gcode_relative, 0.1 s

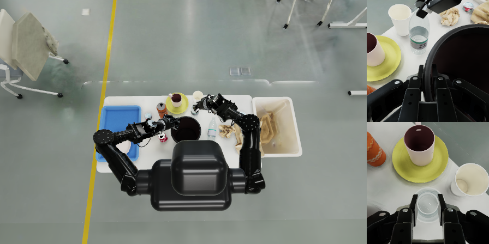R 496 -62 202, 34 38 -86, 74 -67 0, 28. L 377 60 233, 42 -61 -67, -76 -64 11, 15. Camera 11 32 1375, 29 0 -96, -1 -100 0

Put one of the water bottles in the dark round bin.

T1 G91 G1 X0.9 Y1.0 Z18.1 A0.1 B-0.2 C0.2 S0.0
T2 G91 G1 X0.0 Y0.0 Z0.0 A0.0 B0.0 C0.0 S0.0
